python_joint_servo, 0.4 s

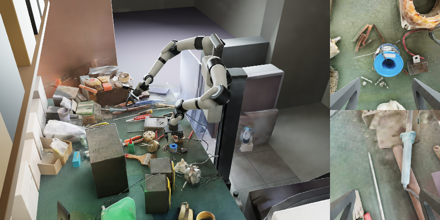R joints -67 36 -94 -74 114 -2 19, 554 -189 104, 68 9 -73, -3 -99 -16, 79. L joints -60 76 -89 -131 2 46 -41, 276 232 92, 0 0 -100, -100 -5 0, 65. Camera 461 1584 1244, -8 -82 -56, -99 10 0
right.servo_j([-1.177, 0.630, -1.643, -1.286, 1.992, -0.032, 0.324])
right.gripper.move(0.079)
left.servo_j([-1.043, 1.332, -1.553, -2.282, 0.031, 0.802, -0.721])
left.gripper.move(0.065)

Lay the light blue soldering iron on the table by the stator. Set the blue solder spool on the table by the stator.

right.servo_j([-1.173, 0.569, -1.674, -1.208, 2.054, -0.066, 0.313])
left.servo_j([-1.090, 1.315, -1.604, -2.257, 0.064, 0.786, -0.696])
left.gripper.move(0.066)
